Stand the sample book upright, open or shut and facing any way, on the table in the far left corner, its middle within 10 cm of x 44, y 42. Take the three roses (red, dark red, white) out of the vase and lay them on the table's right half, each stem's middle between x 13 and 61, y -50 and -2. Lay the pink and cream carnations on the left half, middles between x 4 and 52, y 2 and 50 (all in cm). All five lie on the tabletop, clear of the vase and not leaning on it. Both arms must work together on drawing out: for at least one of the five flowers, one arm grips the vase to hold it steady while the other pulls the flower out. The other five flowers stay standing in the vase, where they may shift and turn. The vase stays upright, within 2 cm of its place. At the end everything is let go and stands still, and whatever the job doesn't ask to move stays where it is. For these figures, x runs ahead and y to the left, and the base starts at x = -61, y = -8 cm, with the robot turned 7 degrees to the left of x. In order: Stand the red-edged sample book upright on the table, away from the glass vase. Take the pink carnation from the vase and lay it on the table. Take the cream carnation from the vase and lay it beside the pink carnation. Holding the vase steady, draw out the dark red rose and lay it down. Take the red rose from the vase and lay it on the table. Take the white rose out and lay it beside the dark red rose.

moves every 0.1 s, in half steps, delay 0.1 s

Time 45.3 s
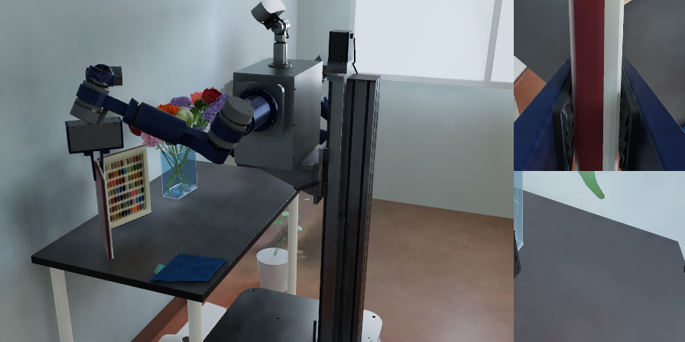C520 R456676791414537535525471592087e593659750 L375651642495599512592500538014e405565567 E500539

L472500500502492499490
L473500502502492499490
L473500502500494500490
L481500501500496500490
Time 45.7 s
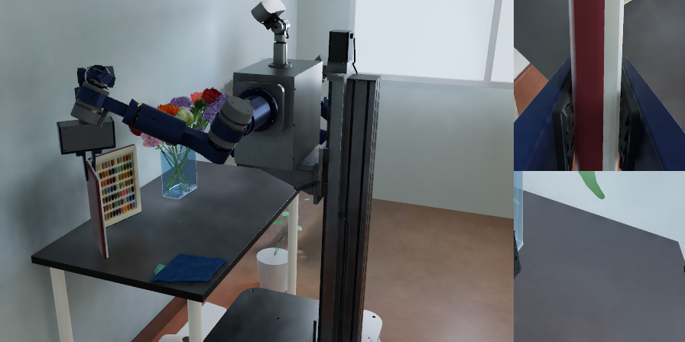C520 R456676791414537535525471592087e593659750 L369651642494599512590500543014e404566570 E500539

L480500504500492500490
L475500508500490500490
L474502510500490500490
L476504510500490500490
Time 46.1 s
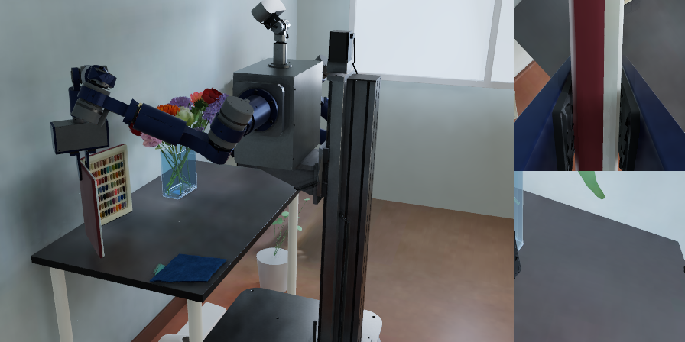C520 R456676790414537535525471592087e593659750 L364651643494599512587500549014e404567573 E500539

L476502510500490500490
L475502508500492500490
L481502505
L485506506500494500490
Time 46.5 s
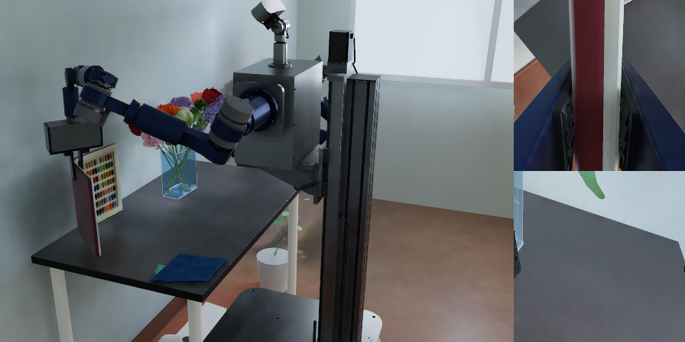C520 R456676790414537535525471592087e593659750 L359652645493599511584500554014e404568578 E500539

L483510507500492500490
L483510507500494500490
L486508508500494500490
L487508505
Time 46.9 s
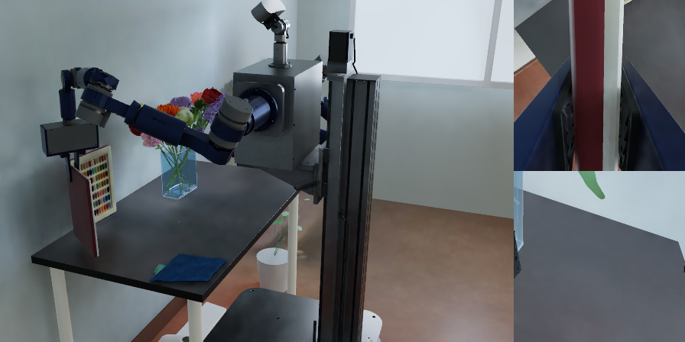C520 R456676790414537535525471592087e593659750 L356654646492599511582500558014e403570581 E500539

L489508504500496500490
L489506504500494500490
L494504502
L496506501
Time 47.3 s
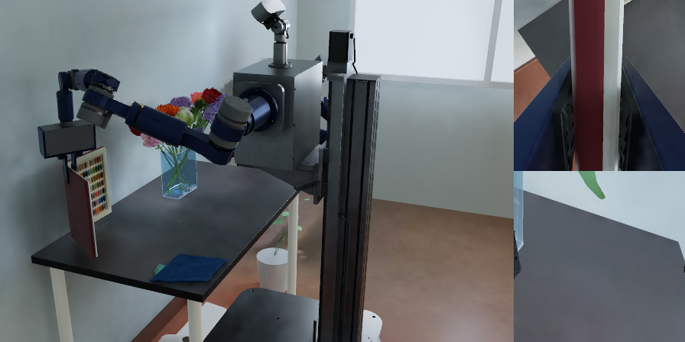C520 R456676790414537535525471592087e593659750 L354655647492599510580500560014e403571583 E500539

L494508502
L494508502
L496506501500498500490
L497506503
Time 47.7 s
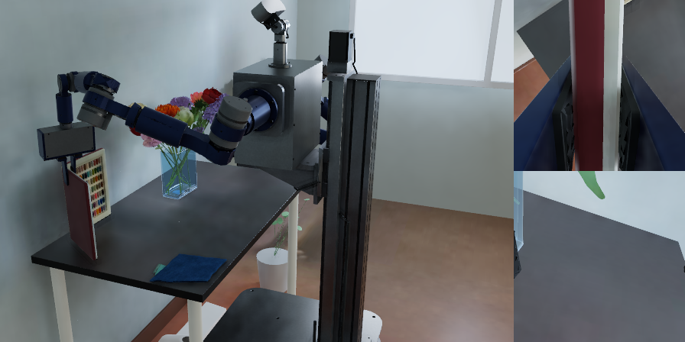C520 R456676790414537535525471592087e593659750 L353657647492599510579500561014e403572584 E500539

L497508503
L494508502501498502490
L496504501
L498504501
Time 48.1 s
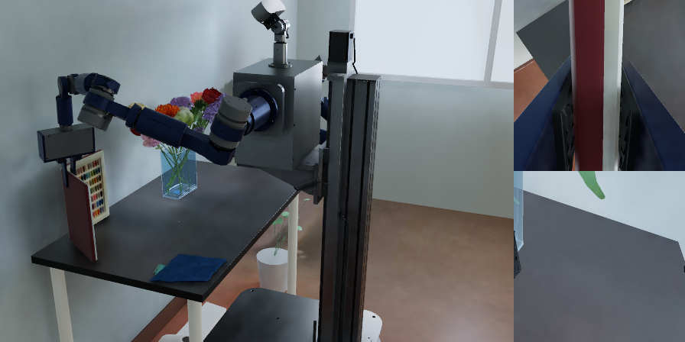C520 R456676790414537535525471592087e593659750 L353659648492599510579500562014e403573585 E500539

L498508501
L498508501
L500508500
L500508500
